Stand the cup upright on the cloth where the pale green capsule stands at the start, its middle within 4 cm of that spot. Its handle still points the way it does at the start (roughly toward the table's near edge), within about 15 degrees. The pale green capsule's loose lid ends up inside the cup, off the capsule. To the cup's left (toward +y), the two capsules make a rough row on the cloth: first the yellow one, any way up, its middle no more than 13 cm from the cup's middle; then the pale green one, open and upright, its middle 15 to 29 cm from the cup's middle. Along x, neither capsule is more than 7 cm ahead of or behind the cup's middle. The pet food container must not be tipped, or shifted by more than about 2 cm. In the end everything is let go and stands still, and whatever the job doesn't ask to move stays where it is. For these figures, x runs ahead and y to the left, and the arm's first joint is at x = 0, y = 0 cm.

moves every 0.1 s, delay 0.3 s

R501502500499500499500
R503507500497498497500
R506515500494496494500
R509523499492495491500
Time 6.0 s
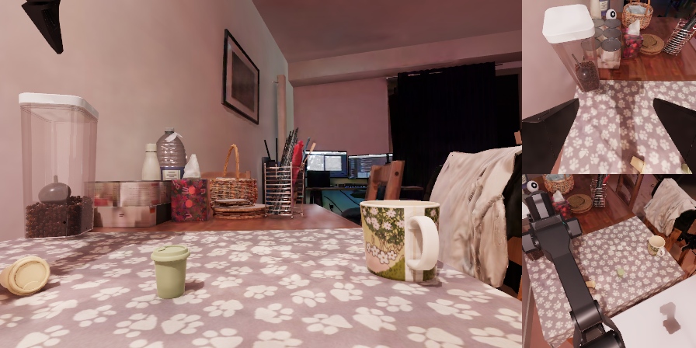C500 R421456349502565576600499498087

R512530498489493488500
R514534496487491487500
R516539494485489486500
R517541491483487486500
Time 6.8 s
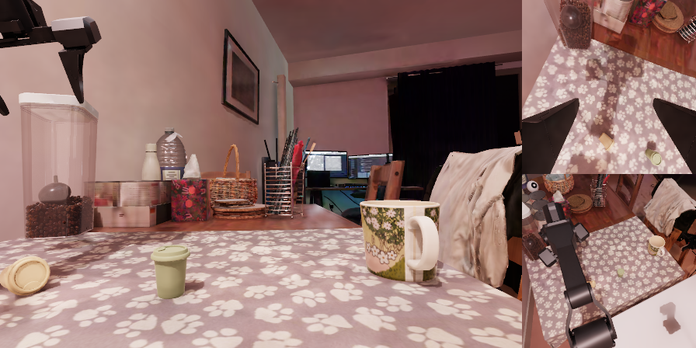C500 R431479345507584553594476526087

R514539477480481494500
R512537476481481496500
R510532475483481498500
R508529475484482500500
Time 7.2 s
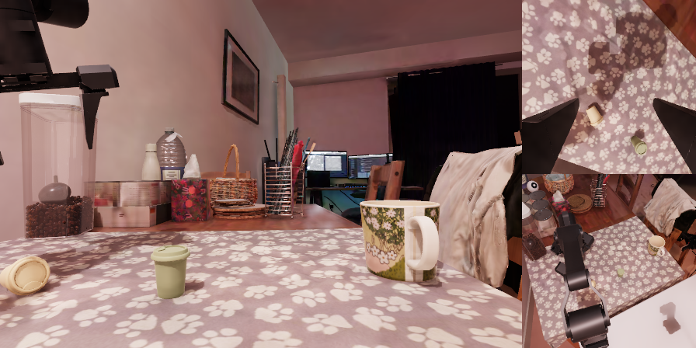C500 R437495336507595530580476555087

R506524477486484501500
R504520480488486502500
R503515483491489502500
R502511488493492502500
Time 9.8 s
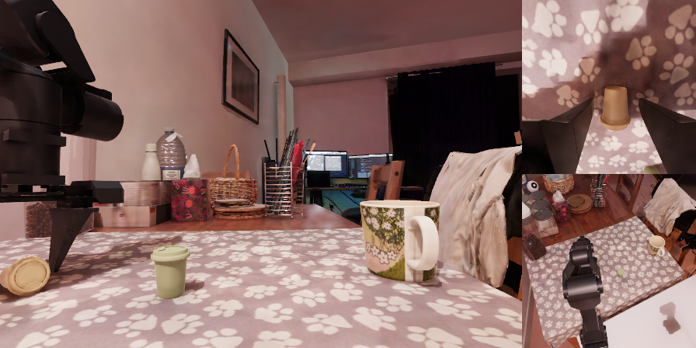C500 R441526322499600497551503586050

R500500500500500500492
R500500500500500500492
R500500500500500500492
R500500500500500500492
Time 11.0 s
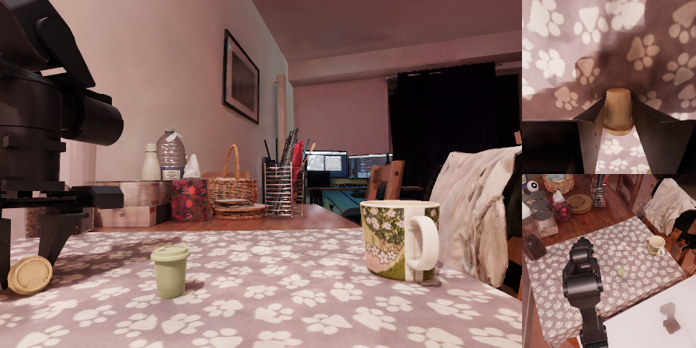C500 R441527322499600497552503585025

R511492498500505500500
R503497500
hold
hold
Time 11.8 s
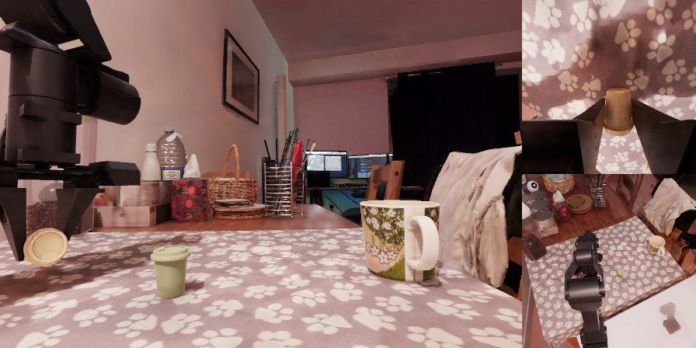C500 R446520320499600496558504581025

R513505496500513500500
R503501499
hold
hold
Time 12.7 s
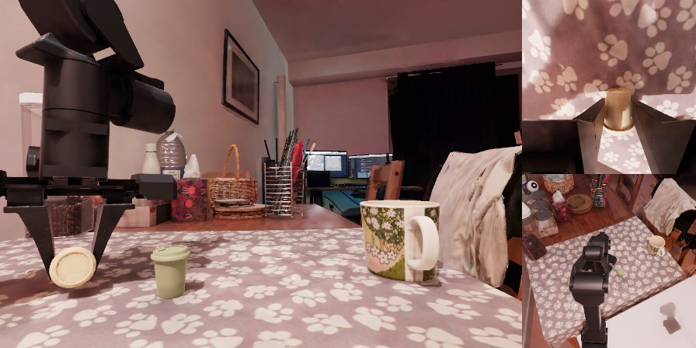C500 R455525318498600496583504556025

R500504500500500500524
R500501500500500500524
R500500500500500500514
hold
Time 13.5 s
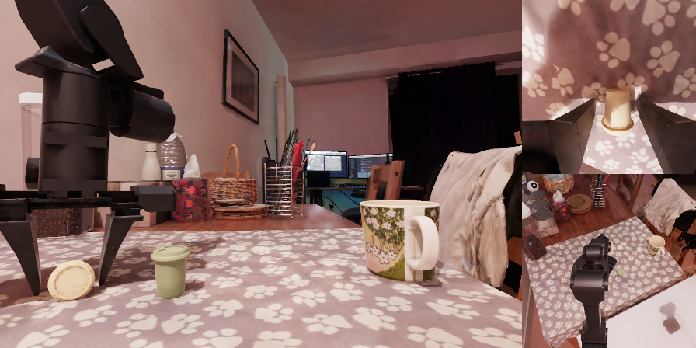C500 R455527318498600496582504556047

R500485500
R504476501500502500500
R507471500500503500500
R512476500500505500509
R515484500501506500509
R509493500500504500500
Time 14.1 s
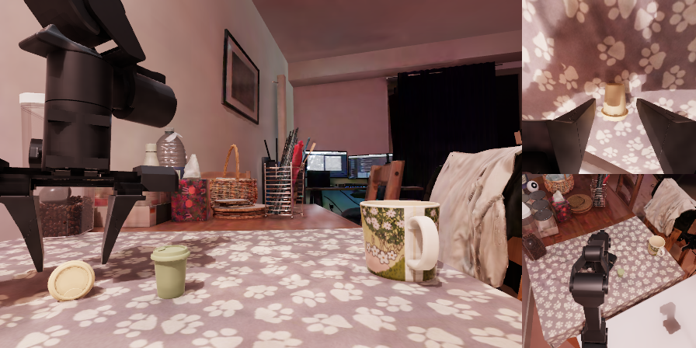C500 R456521318498600496583504556047

R503498500
hold
hold
R501499500500502500500
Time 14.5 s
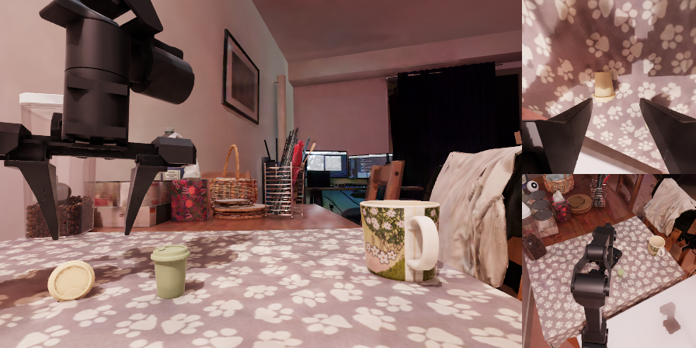C500 R460515318498600496586504551055

R503499500500506500500
R505499500500511500500
R508499500500517500500
R510498501500521500500
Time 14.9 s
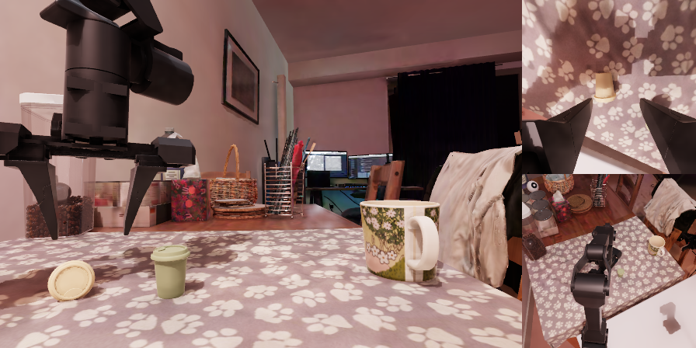C500 R460515318498600496587504549055

R512498501500525500500
R514497501500529499500
R515498501500531499500
R516498500500532500500
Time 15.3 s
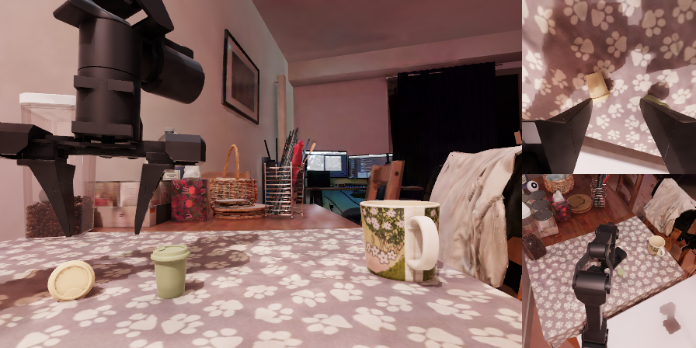C500 R463515319498600496596503527055

R516498500500533500500
R517498500500533500500
R516498499500532500500
R515498498500529500500
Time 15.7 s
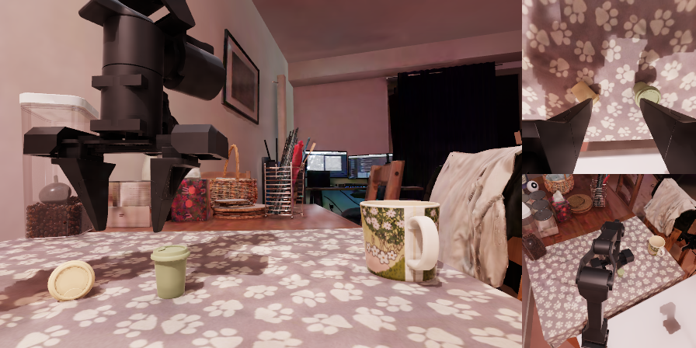C500 R470514319498600497598502479055

R514498499500527500500
R512499499500524500500
R510499499500520500500
R508499499500515500500
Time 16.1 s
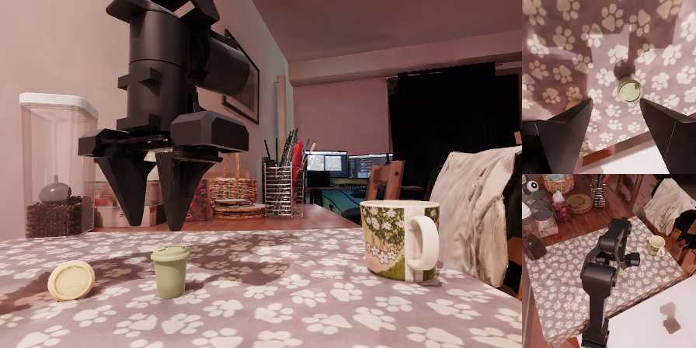C500 R475513319497600497583501445055

R504499500500509500500
R502499500500503500500
hold
hold
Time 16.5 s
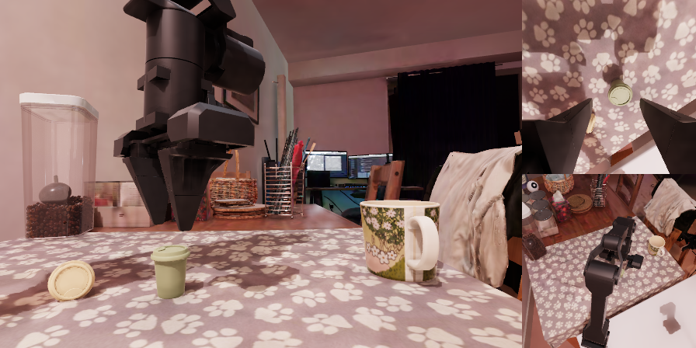C500 R479513318497600497567500426055

hold
hold
hold
R500505498
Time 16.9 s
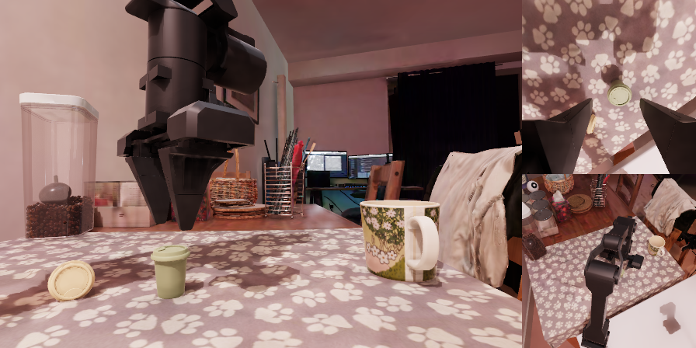C500 R479513318497600497566499425055

R501509496
R501511495
R501511496
R500512497
R500512498
R500507499
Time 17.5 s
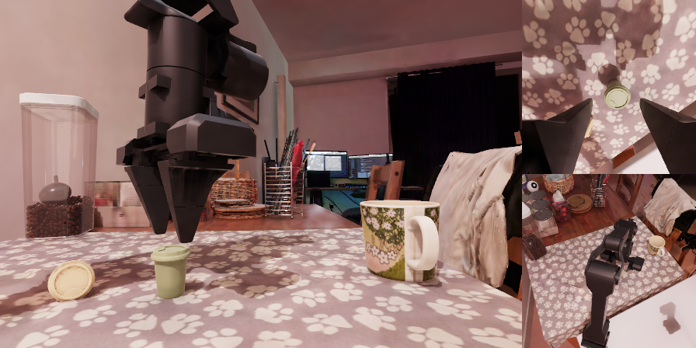C500 R479516317497600497566500425055

R500504500
R500505500
R500504500500500500495
R500502499500500500495
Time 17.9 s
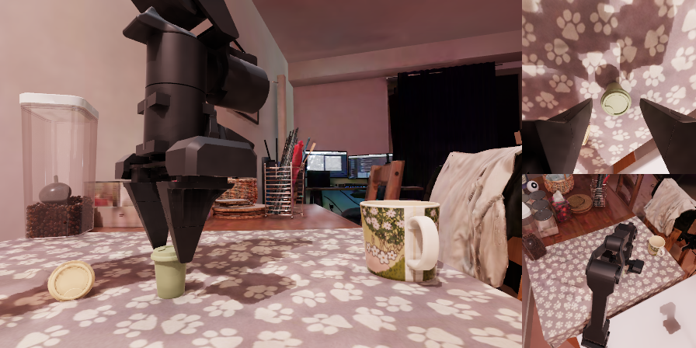C500 R479520316497600497566500425055

R500501499500500500492
R499501500500500500492
R500500500500500500495
R500500500500500500492
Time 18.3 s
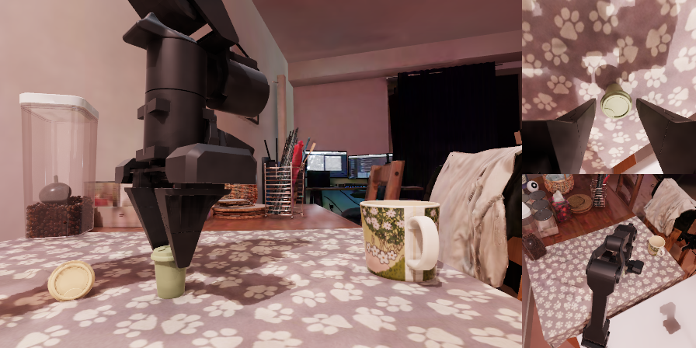C500 R479521316497600497566500425047

R500499501500500500492
R499500500500500500492
R500500500501500500492
R500501500500500500495
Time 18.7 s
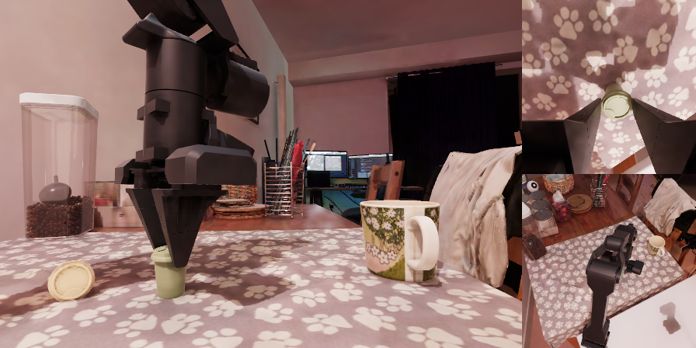C500 R479521316497600497566500425034

R500500500500500500492
R501500500500500500495
R500500500500500500495
R503492501500500499506
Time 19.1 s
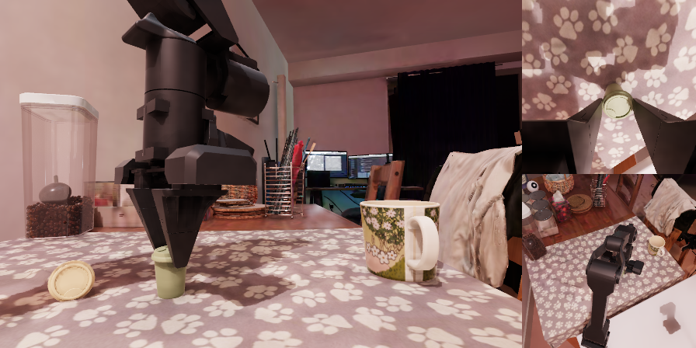C500 R479521316497600497566500425032

R506484501
R511482504502501498500
R515485504503502497500
R511492503502501498500
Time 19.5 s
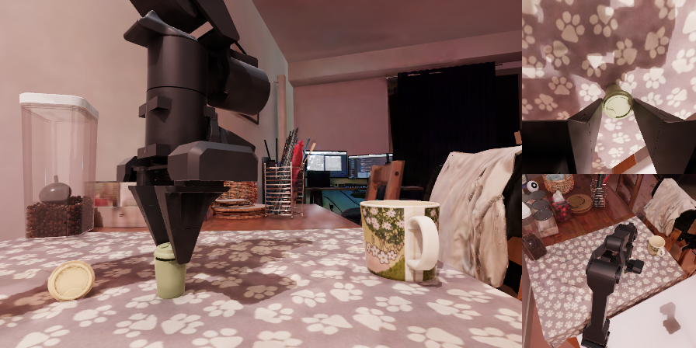C500 R481518317498600497566499425032

R505497501
hold
hold
R503499502500500499500
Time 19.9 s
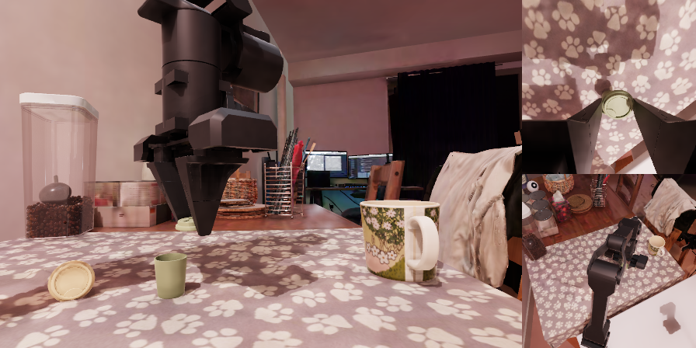C500 R485514317500600499564500423032

R515496508502501497500
R531492514505502495500
R545488519507503492500
R555485521508503490500
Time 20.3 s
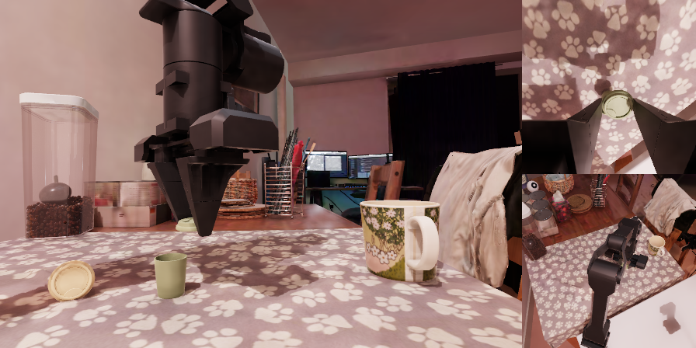C500 R486514318500600500564499423032

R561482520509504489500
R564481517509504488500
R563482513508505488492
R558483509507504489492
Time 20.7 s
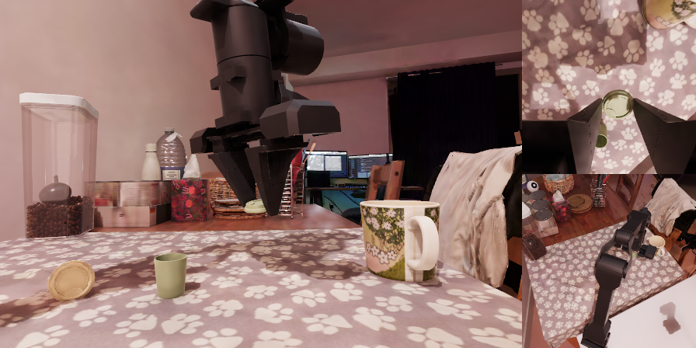C500 R504510325512599508561499421026

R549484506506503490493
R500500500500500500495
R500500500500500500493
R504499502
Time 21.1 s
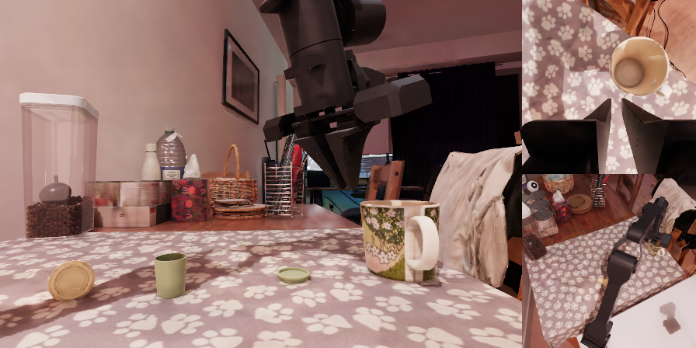C500 R529504330528594517556499417015

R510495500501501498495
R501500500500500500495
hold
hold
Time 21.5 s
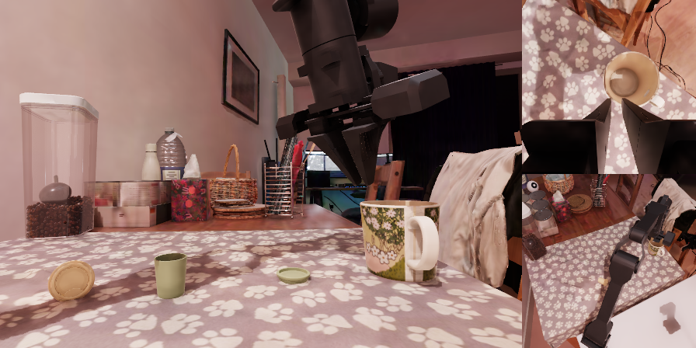C500 R532504330529594518555499417006

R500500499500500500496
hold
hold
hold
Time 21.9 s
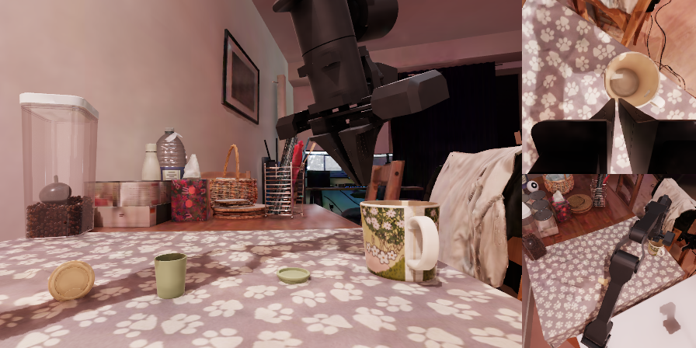C500 R531504330529594518556499417002

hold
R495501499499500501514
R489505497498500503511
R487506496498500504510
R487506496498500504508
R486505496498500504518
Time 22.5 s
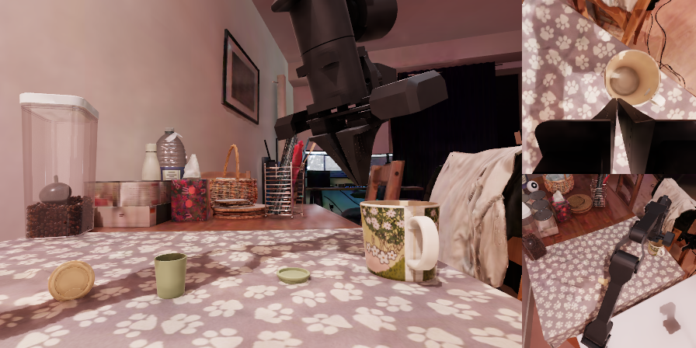C500 R530504330528594517556499417009

R486506497498500504500
R490504497
R490505497499501502514
R488506497498500503513
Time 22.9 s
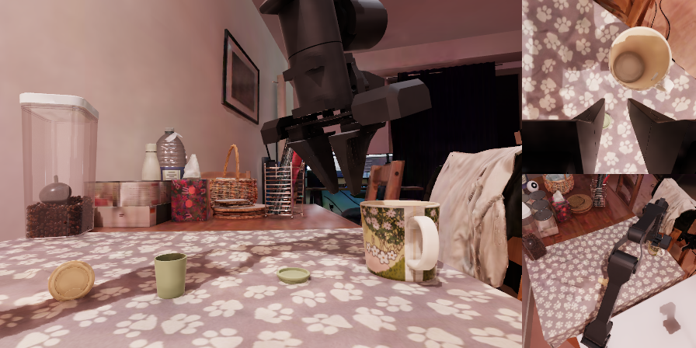C500 R524506328523596514556499417024

R487507496498500504505
R490505498498500503500
R491506498498500503515
R491507498498500503514
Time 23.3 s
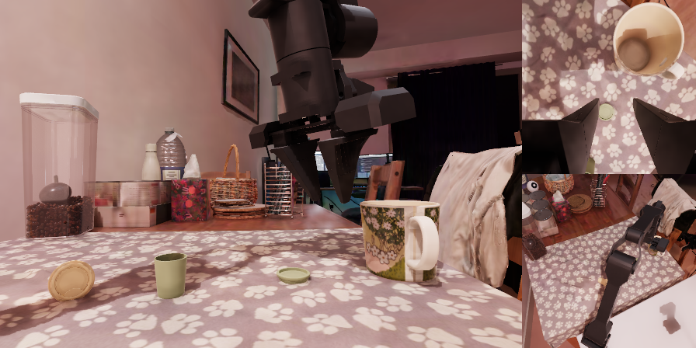C500 R520508327519597512556500417037

R491509497499500503505
R492508496499501502500
R494505498
R496504500499500501505
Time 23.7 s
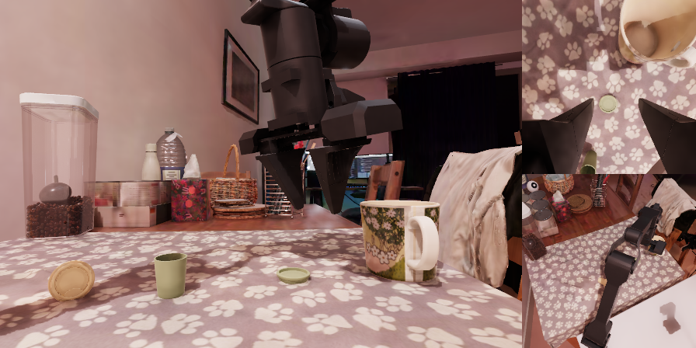C500 R515512326514599509556500417047

R496506499499500502505
R496506499
R495506499
R496505499500500501500
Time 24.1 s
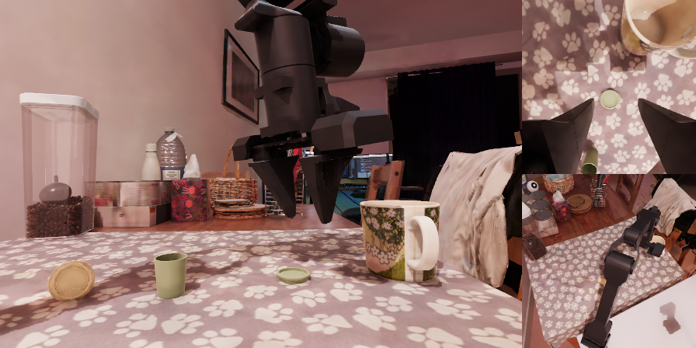C500 R514513325513599509556500417053

R497504499
R498504499499500501500
R498504500
R499503500
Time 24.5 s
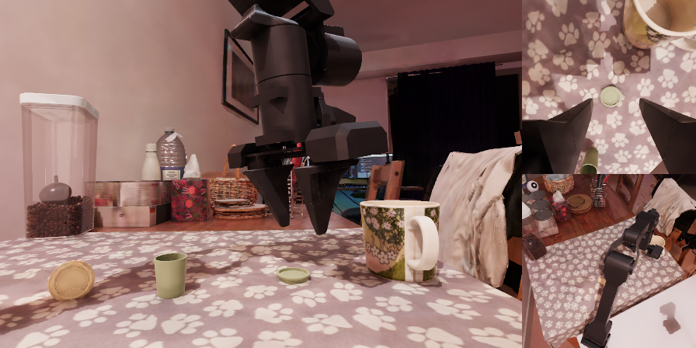C500 R512516325512599508556500417054

R498504500
R498505499
R498504500
R498503499
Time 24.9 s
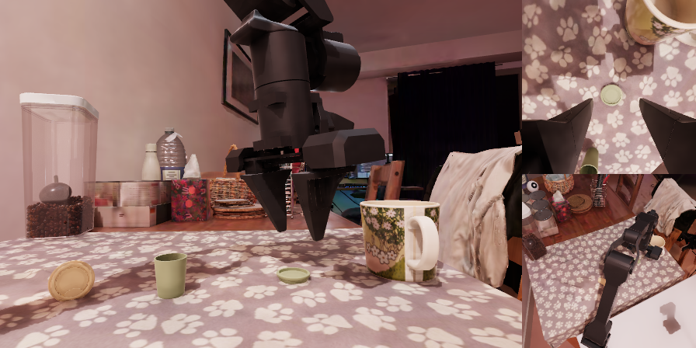C500 R511517324510599507556500417054

R498505499
R498504500
R499503500
R498504499
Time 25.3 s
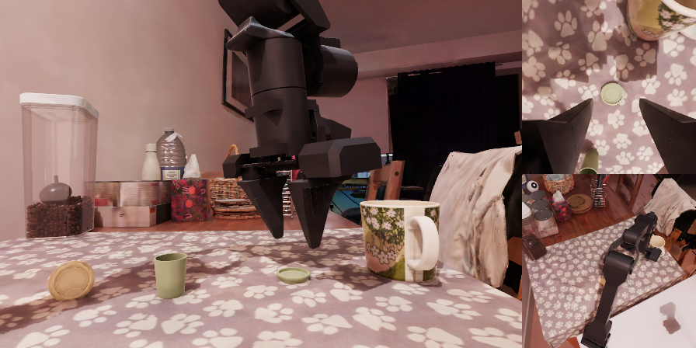C500 R510519324510599507556500417054

R499503499
hold
hold
hold
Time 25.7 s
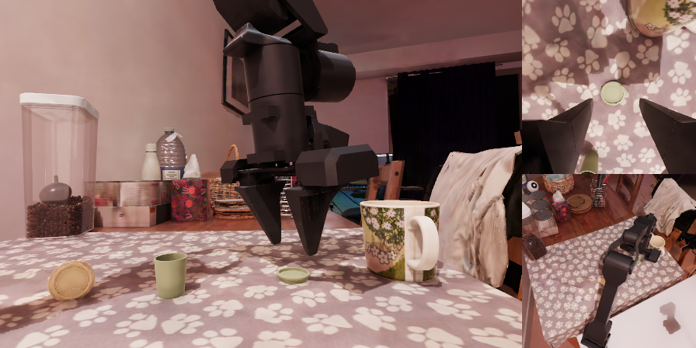C500 R509520324510599507556500417054

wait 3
R500503501
R500509501
R501512501
R500513501
R501512501
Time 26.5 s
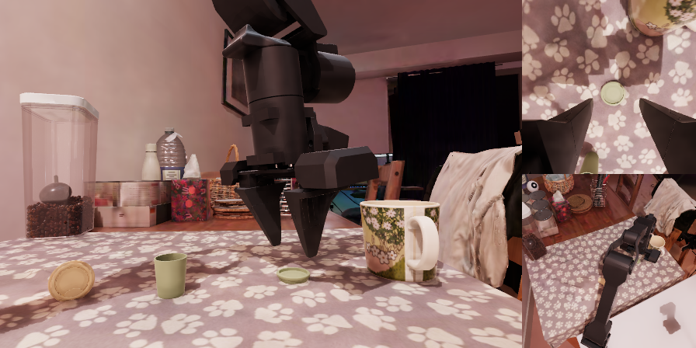C500 R509522324511599507556500417054

R501511501
R501510501
R500508501
R500505500500500500495
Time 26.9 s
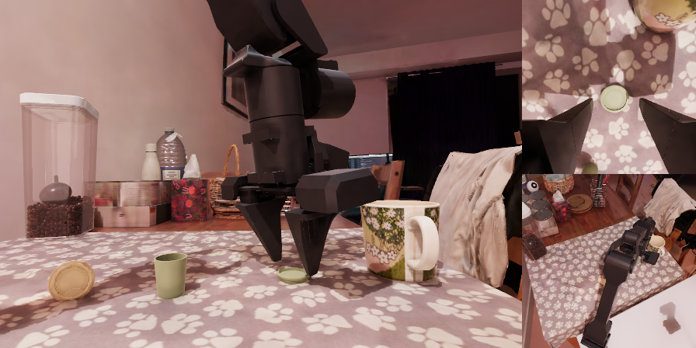C500 R510526324511599507556500417054

R500502500500500500495
R500501500500500501492
R501500500500500500492
R501500500500500500492
